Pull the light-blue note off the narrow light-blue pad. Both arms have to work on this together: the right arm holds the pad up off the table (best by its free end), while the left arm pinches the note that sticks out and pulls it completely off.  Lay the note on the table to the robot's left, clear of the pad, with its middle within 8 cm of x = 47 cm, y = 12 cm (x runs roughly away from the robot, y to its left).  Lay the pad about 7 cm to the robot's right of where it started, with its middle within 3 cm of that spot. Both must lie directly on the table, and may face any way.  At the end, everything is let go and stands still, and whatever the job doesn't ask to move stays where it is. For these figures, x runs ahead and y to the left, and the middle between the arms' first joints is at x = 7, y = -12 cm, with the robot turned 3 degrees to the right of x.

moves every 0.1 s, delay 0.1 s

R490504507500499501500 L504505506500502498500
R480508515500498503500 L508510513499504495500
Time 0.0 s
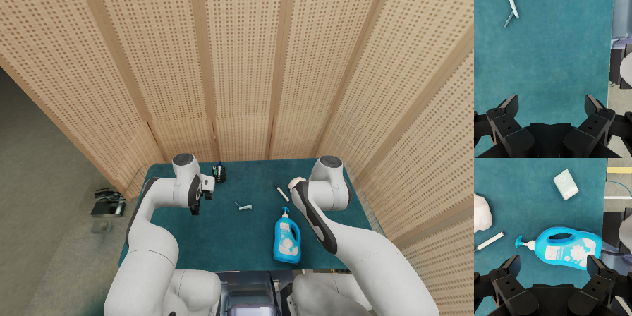C551 R576717353503600498500498400085e573629237 L451714357500600500497500400085e447630239

R469514522500497504493 L512516520499507493493
R461519528499496506493 L516521525498509491493
R458521530498496506495 L518524528497509490495
R467517525497498505500 L514520523497507492500
R468518525497498505500 L514520524497507491495
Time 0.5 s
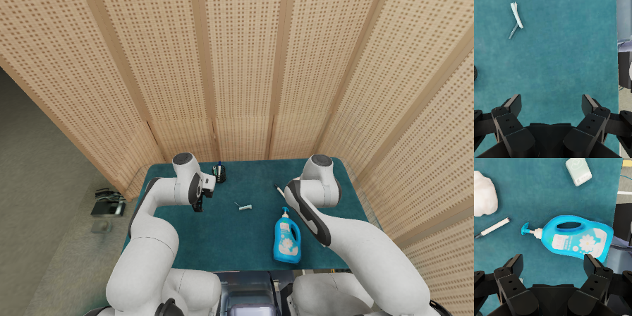C551 R565721360498600499506499400078e574626245 L455719363508600500489501401078e446627246

R466519526498498505500 L515520526497508491495
R461520529499497506500 L517521528497509490500
R468517523498498505500 L514517523498508492500
R467519523498498505491 L514519524498508492495
R466521525498498506491 L515520525498508492495
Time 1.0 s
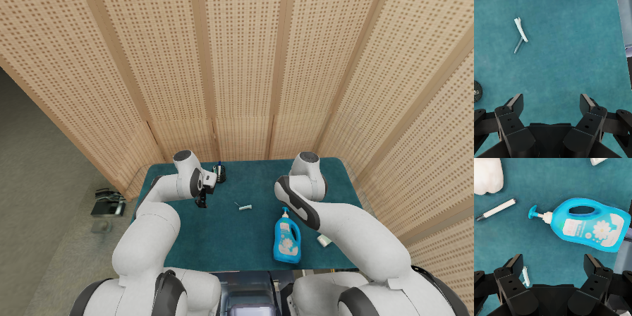C551 R554727367494600498510498400075e574623257 L459725370517599498480501402071e444624258

R461523527498497506494 L517522527498509490500
R468520522498497505500 L513519523498507492500
R468522522498496505496 L513521524497507493496
R467524524499496506500 L514522525498508492500
R463527526499496507500 L517524528498509491500
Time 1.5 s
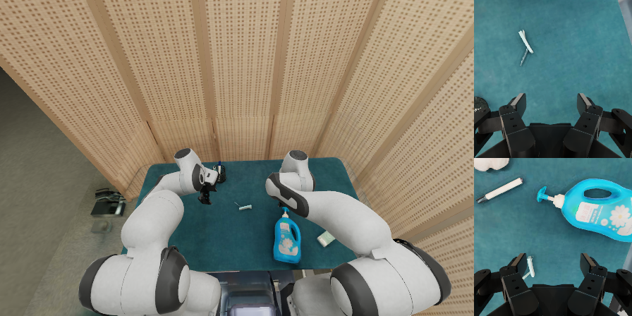C551 R543733374489599497513499401065e572622269 L464730376526596494472502404063e445622270

R470523521499497505500 L513520523498507493500
R469526521498496505495 L513522524498507493495
R467528521498496506495 L514523525498508492495
R463531523499495507500 L517525527499509491500
R470526519499496505500 L513522522499507493500
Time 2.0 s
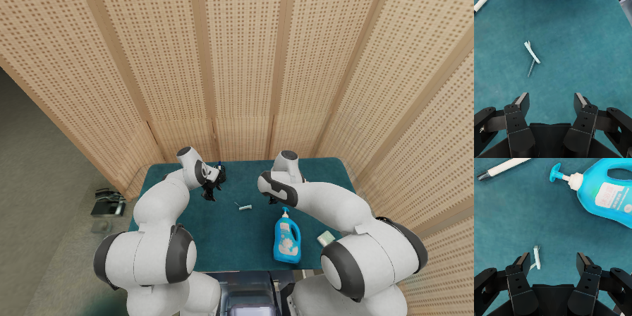C551 R533741381483599496517499401060e570623281 L469736383535593491464505407058e447622283

R471530518499496505500 L513524522498507493495
R470533518499496506500 L514525522498508493495
R467537519499495507500 L517526524498509492500
R473531515499496505500 L513522519498508493500
R474535514499497505492 L515524517498508493500
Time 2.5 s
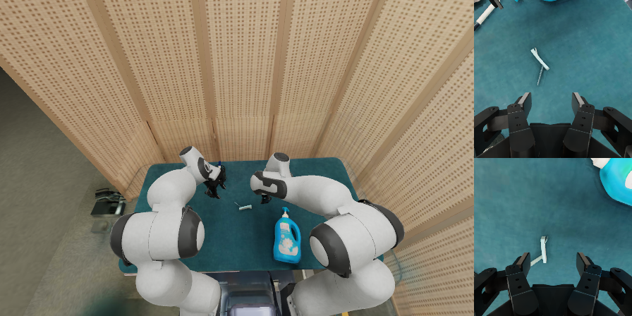C551 R523751385478597495522500402060e566626293 L473743390542590488456508410053e450625295

R476535512499497505492 L515524515498508492500
R477535511499497505495 L515523513497508492500
R479533509499497504500 L514522512497507493500
R482527508499498503500 L512518511498506495500
R485523507500499503500 L511516508498505495493
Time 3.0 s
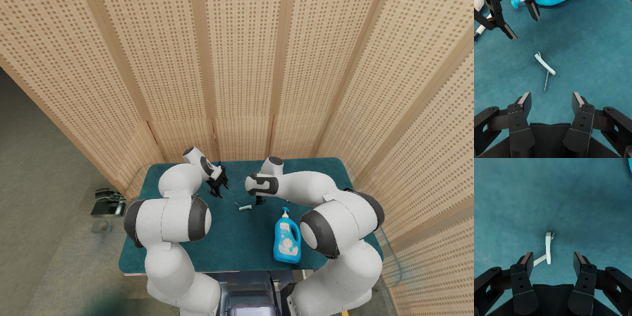C551 R517762387475597493525499403052e564629303 L477750394547587483451510414053e452628305

R487519506 L510513506498504495493
R490517504 L510511504498504496495
R491515503 L509510503499504496500
R491515502 L509510502499504496500
R491514502 L509510502499503496500
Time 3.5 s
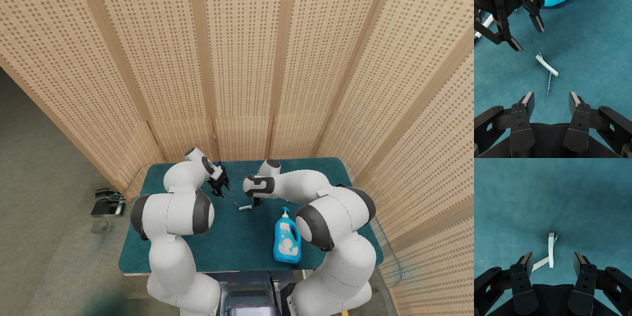C551 R515766388474596493525500403052e562632308 L479753395549585481448511415046e453630309

R491515502 L508510501498503496500
R492513502 L507509501498503497500
R493510503 L506507502498502497500
R494508503 L505506502499502498500
R494506503 L504504502
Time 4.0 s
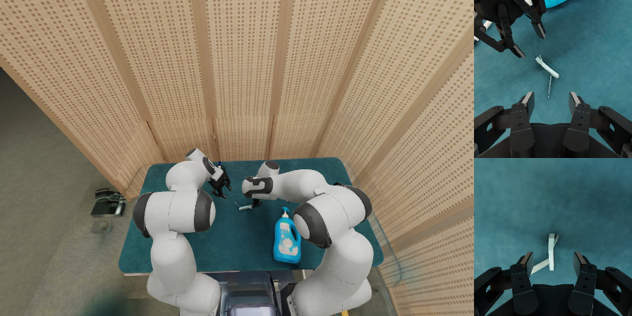C551 R514769388474596493525500403052e561633310 L480755395550584480447512416046e454631311

R494505502 L504504502
R495505502 L504504502
R495505501 L503504501
R495505501 L503504501
R495505501 L503504501
R495505501 L503504501
R495505501 L503504501
R495505501 L503504501
R497504501 L502503501
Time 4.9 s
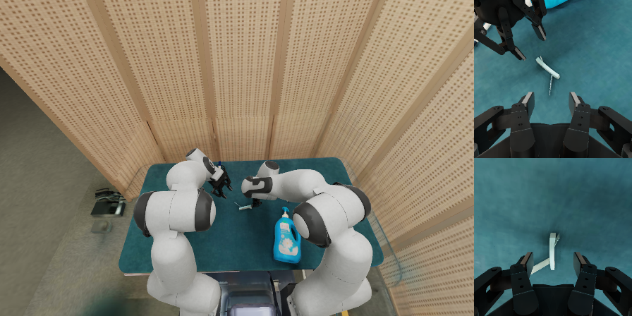C551 R513770388473596493525500403052e561633310 L481755395550584479446512417046e454631312

R498502501 L501502501
hold
hold
hold
hold
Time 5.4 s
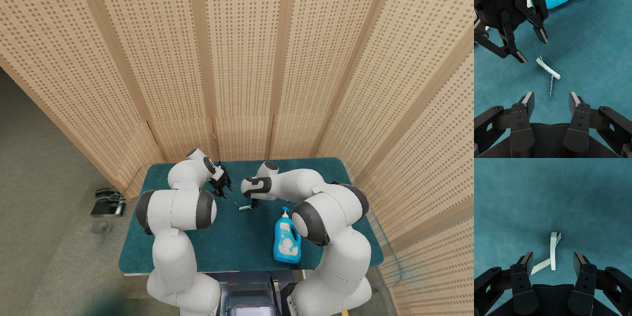C551 R512771389473596493525500403052e561634312 L481756395551583479446512417046e454632313

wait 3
R498512499
R495525499
R492534498
R491540497
R492533498499500499494
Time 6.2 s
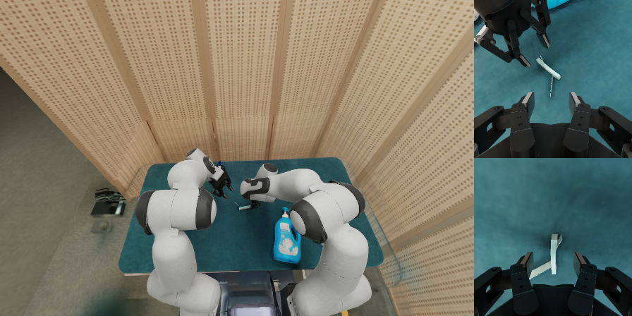C551 R511777388473596493525500403052e560636315 L481756395551583479446512417046e454632313

R493525501499500500494
R495514503500500500493
R496507504
R498502503500500500460
R498501502500500500460
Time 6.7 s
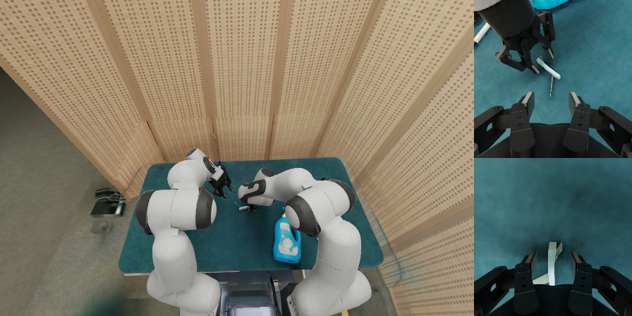C551 R510783388474596493525500403040e558640319 L481756395551583479446512417046e454632313

R498500501500500500460
R499501501500500500469
R499501500500500500478
R499501500500500500487
R499501500500500500493
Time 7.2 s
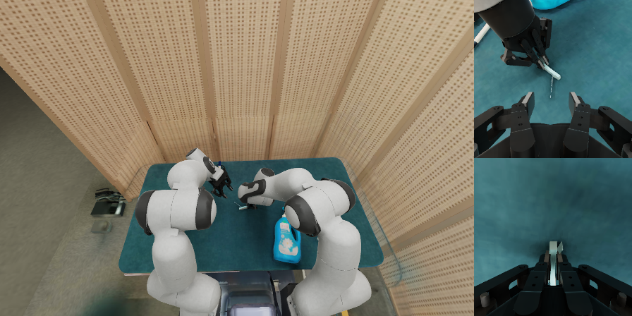C551 R509783388473596493525500403007e558640319 L481756395551583479446512417046e454632313

R499501500500500500493
R499501500500500500493
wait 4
R500498500
R500495500
R500483500500497500493 L505508499
R500472500500494500493 L510515497
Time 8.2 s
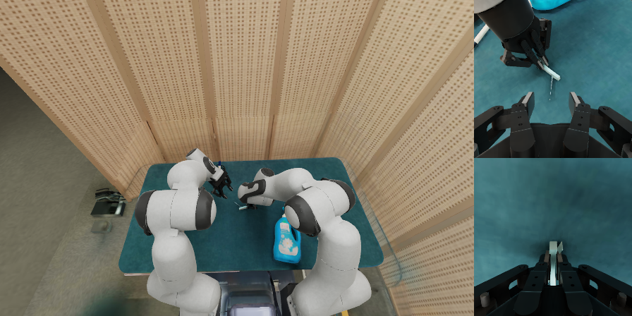C551 R509783388473596493525500403007e558639319 L481756395551583479446512417046e454632313

R501466499500493500493 L515523495
R503465497499492499493 L517529496
R505468495499493499493 L516531498
R508474494499494498493 L514529500
R509480493499495498493 L511525502
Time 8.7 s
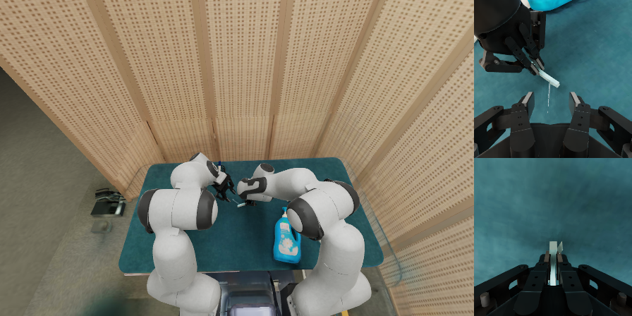C551 R506774390472596492531502405007e559637316 L486762392552583478446512417046e455632314

R510486493499496497493 L509521503501500501494
R511490493498496497493 L508519504501500501494
R511492493498497497493 L507518504
R511493494498497497493 L507518504
R511493495499498498493 L508518504
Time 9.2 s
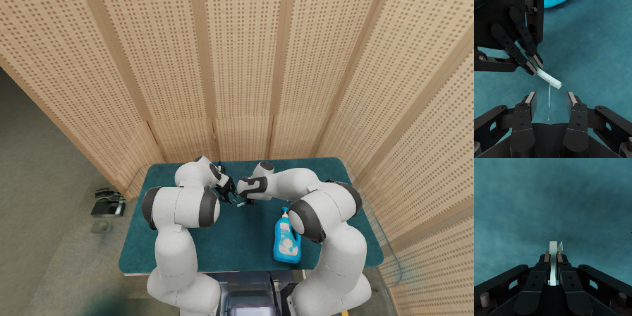C551 R506773389472596492533501406007e559636314 L488766391552583478446511416040e456634316

R511492495499498498493 L508517503
R511492495499498498493 L506515504
R511492495499498498493 L505513504
R511492495499498498493 L503511505
R511492495499498498493 L503510505
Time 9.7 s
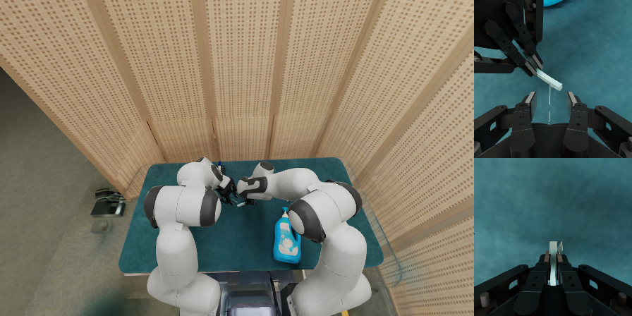C551 R506773389472596491534501406007e559636314 L490768390552583478446511416040e457634317

R510493495 L503510505
R508495496 L503510505
R506497495 L502509504
R504500495 L502506504
R503501495 L500503504
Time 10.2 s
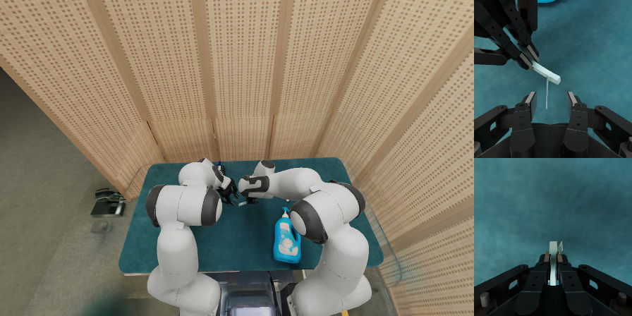C551 R508771389473596491535501406007e560635313 L490770391551583479446512417040e458635318

R503501495 L500500504
R503501495 L499498505
R503501495 L499497505
R503501495 L499497505
R503501495 L499498504
R502501496 L499498504
R502500497 L499498503
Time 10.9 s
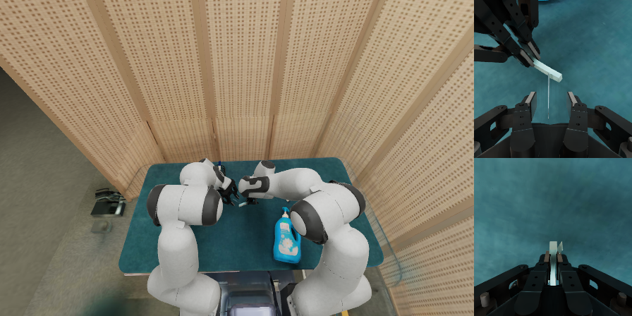C551 R509771388474596490536500407007e560635313 L491771391551583479446512417040e458635319

L499498503
L499499503
L499499503
L499499502
L499499502
L499499502
L499499502
L499499502
L499499502
L499499502
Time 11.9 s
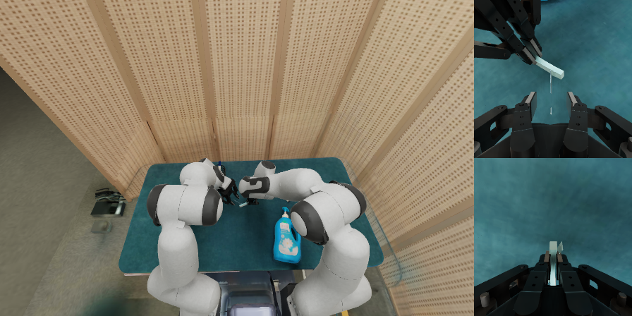C551 R509771388474596490536500407007e560635312 L491770391551584479446512417040e458635319

hold
hold
hold
hold
hold
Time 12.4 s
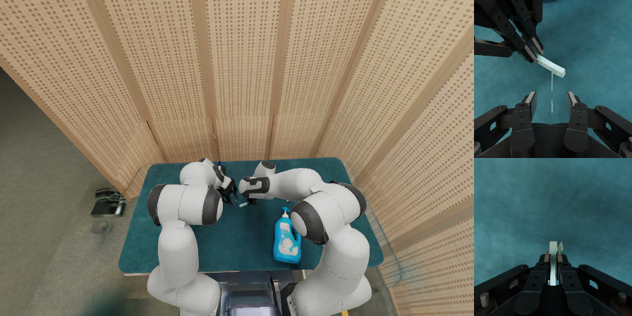C551 R509771388474596490535500406007e560635312 L490770392551584479446512417040e458636319

L500499499500500499460
L500499499500500499460
L500499499500500499464
L500499498500501499473
L500499498499501500482
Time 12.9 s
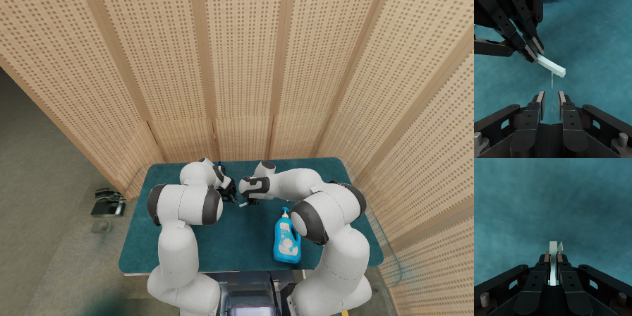C551 R509771388474596490535500406007e560634312 L490770392551583479446512417009e458636319

L500499498499500500491
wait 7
L493499504
L488499508
L486499509
L483500511
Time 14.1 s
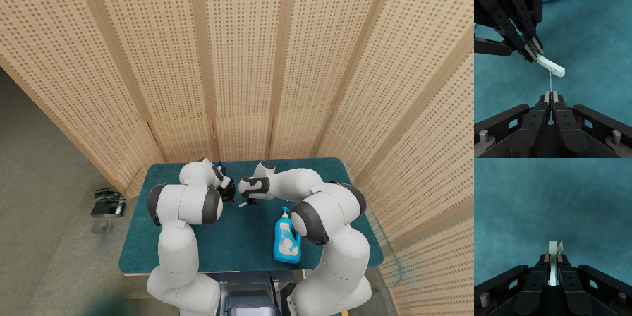C551 R509771388474596490536500407007e560634312 L489770393552583479447512416002e458636319

R501502501 L483500511
R501501501 L483501510
L485502509
R501500502 L486503508
R501500502 L487503507
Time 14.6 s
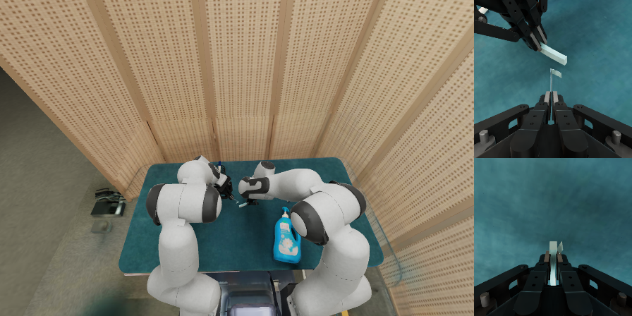C551 R509771387474596490535500406007e560634312 L485769396552583479448512416002e457637321

L487503507
L487503506
R501500502 L489503504
L491503503
L493503502501503500498
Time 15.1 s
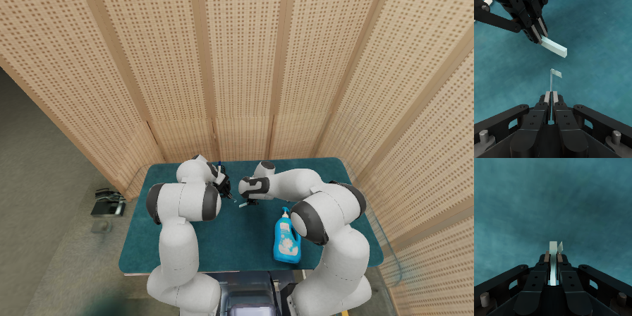C551 R509771388474596490535500406007e560634312 L482770397552583479448511415002e456637322

L494502501501503500498
L495502501
L495502501
L495502501
L495502501
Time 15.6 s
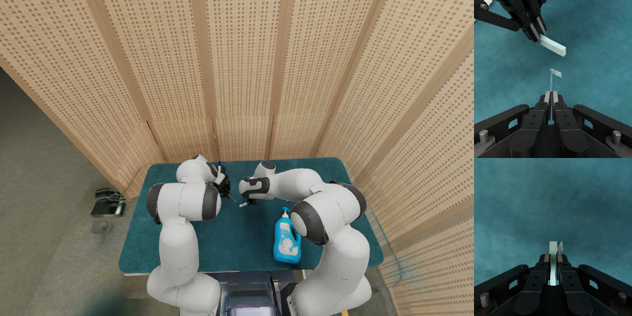C551 R509771388474596490535500406007e560634312 L482770398552583479447512416002e456638322

L495502501
L497501500
hold
hold
L503500500
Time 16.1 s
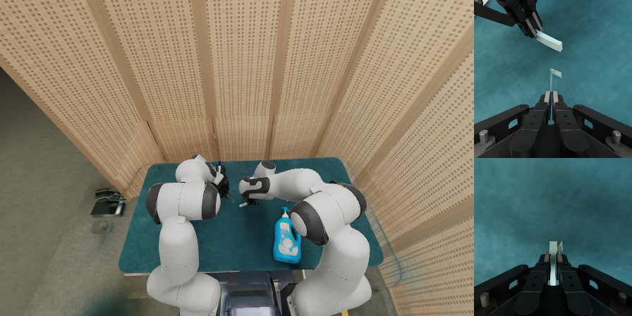C551 R509771388474596491535500406007e560634312 L480770398551583479446512417002e456638323

L503500500
L502500500
hold
hold
hold
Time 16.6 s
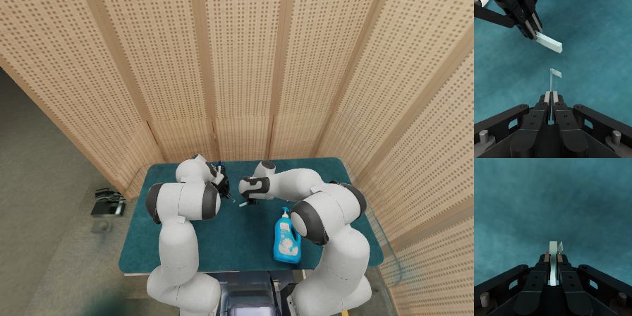C551 R509771388474596491535500406007e560634312 L481770398551583479446512417002e456638323

R504501500 L491500494
R510501500 L481500487
R517502500 L470501479499499501498
R522504499 L462501471
R519504497 L468498473
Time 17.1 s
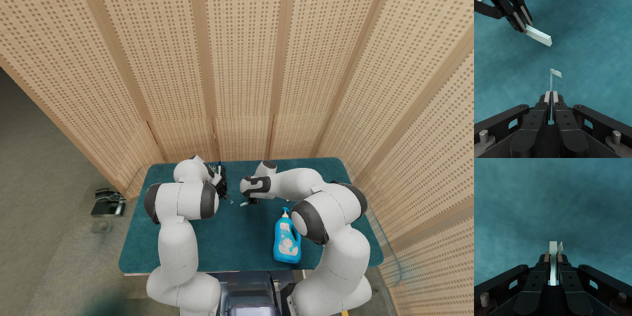C551 R512771389474596491534501406007e561634313 L474772395551583478446511417002e454638322

R520506495 L467495471499499500498
R521507494 L466494469
R518507494 L473493472
R519509494 L470496470500500501498
R520511494 L468498468
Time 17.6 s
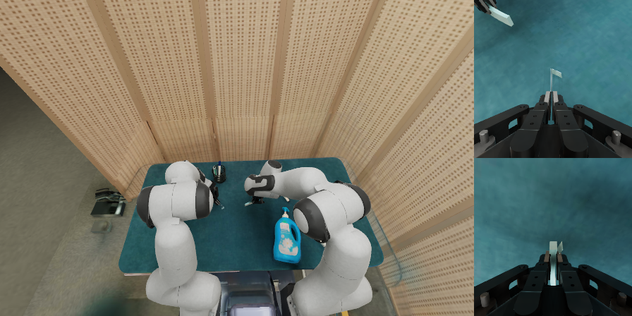C551 R518772390474596491534500406007e563635313 L462774387550583477446509416002e450636321

R516510494 L474498472
R516514495 L472502472500499500498
R515516496 L469505471
R512515496 L475505475
R511516497 L477508477500499501498
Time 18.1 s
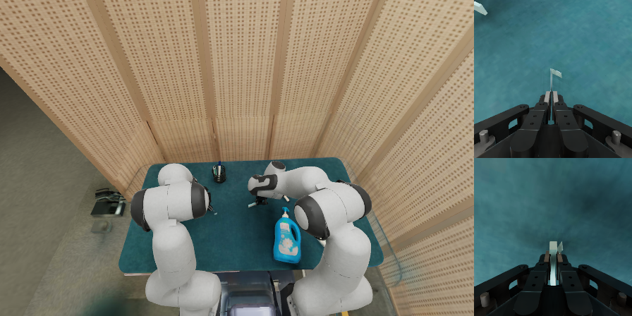C551 R524776390474596489535499406007e564636315 L451777379550583475446508416002e447635319

R509516497 L480511480
R508516497 L485513484
R507517497 L487515487
R505515497 L491514491
R503512497 L494513494
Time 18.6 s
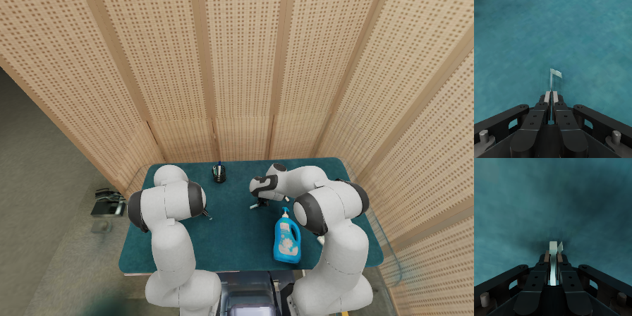C551 R526781390475596489535499406007e564638318 L446780374550583475446507416002e445636320

R502509498 L496509496
R501506498 L498507497
R501503499501501501529 L498504498502499501528
R501502499501501501529 L499503499502498501528
R501502499501501501529 L499503499502498501525
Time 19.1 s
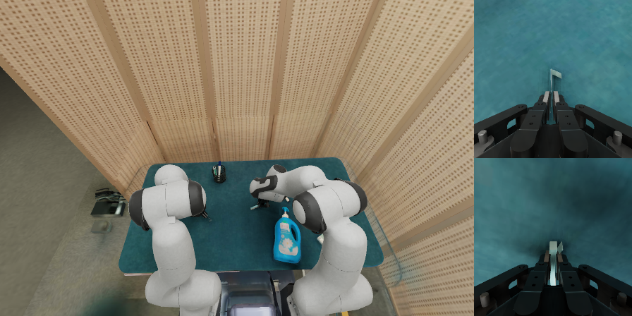C551 R526783389475596489535498406011e564639320 L446782373550583474445506416014e445637321

R501502499501501501526 L499503499502498501516
R501502499501501501517 L499503499502498501508
R501502499502500501508 L499503499
R501502498 L499503499
R501502497 L500502498
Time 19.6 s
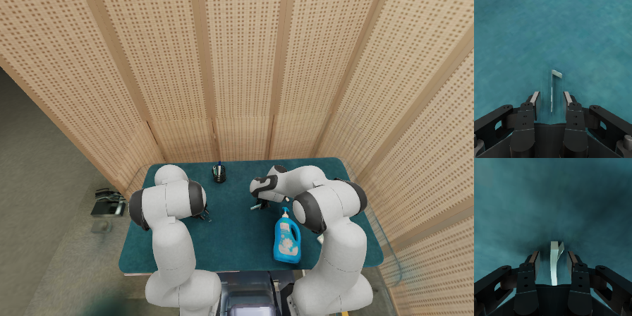C551 R526783390474596490534500406036e564639320 L445782374549583475446507416030e445637321

R500501497 L501501498
R500500497
R500500498
R500500498
R500500498 L501498500
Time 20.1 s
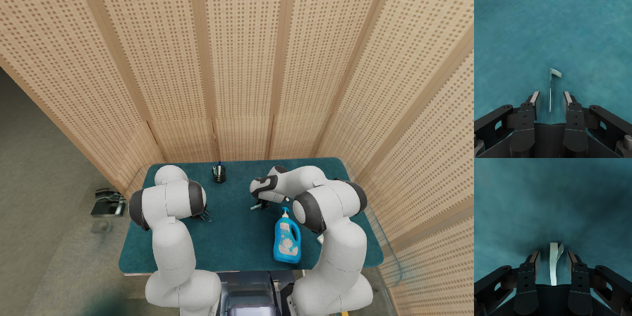C551 R526784390474596490534500406036e564638319 L445783373550583476447507416030e445636321

R504485499500499500510 L494486503500500500510
R507471500500499500510 L487473507500500500510
R513449502500500500532 L476454513500500500537
R517430502499499500524 L468438516499501500530
R515439500499499499523 L474448513498500500528
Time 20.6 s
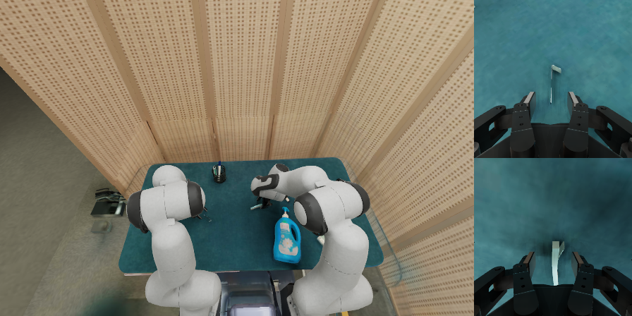C551 R528776391473596491534501406056e565636316 L440776376549584477447509416051e444635318

R512456497499499499514 L484464507498500500519
R508477494499499498506 L493482500497500500511
R506493491498499497500 L497494495496500501500
R506500490497500497500 L498497494495500501500
R505500491497500497500 L498498495495500501500
